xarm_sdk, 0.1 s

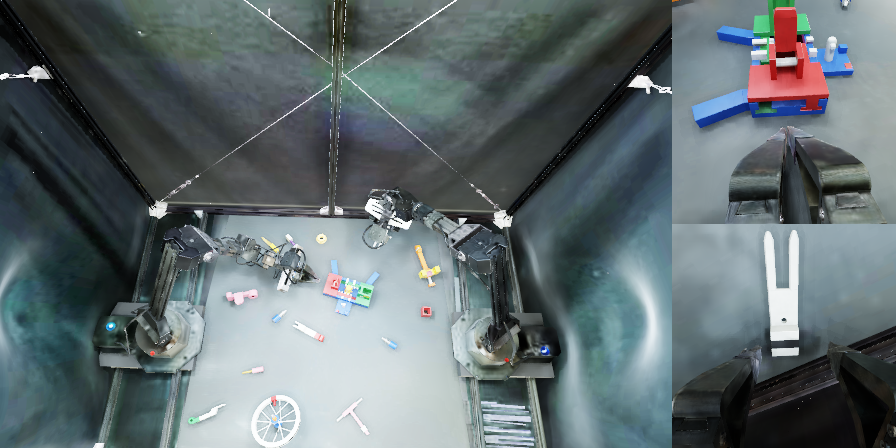R 386 -183 25, 2 2 -100, 45 89 2, 49. L 190 43 15, -25 -89 -37, -96 28 -1, 0. Camera -202 5 1269, 43 -2 -90, 2 -100 3
right.set_servo_cartesian([386.0, -182.9, 24.7, 178.7, 0.5, 153.2])
right.set_gripper_position(699)
left.set_servo_cartesian([190.0, 42.6, 14.7, -178.6, -68.1, -107.3])
left.set_gripper_position(0)

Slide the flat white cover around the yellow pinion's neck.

right.set_servo_cartesian([380.3, -186.7, 14.0, 180.3, 0.1, 153.6])
right.set_gripper_position(714)
